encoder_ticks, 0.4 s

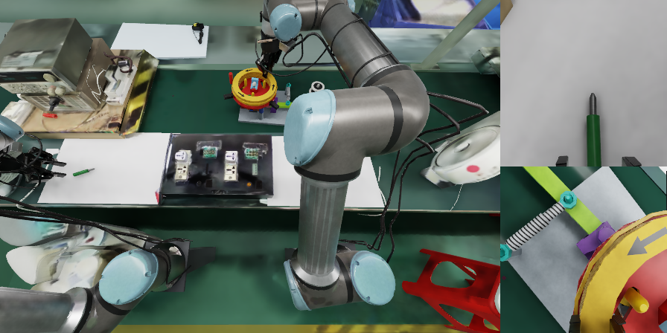R joints 98 -49 56 -97 -89 -39, 742 -67 169, -1 2 -100, -73 68 2, 24. L joints 138 -65 100 -114 -110 -61, 339 745 63, 13 -36 -92, -94 -35 0, 44. Camera 76 1 753, 38 0 -93, 1 -100 0
3162,1493,2683,948,1037,1603,24,3618,1307,3180,755,799,1359,44

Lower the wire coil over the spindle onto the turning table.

3162,1497,2684,946,1038,1603,0,3618,1307,3180,755,799,1359,44
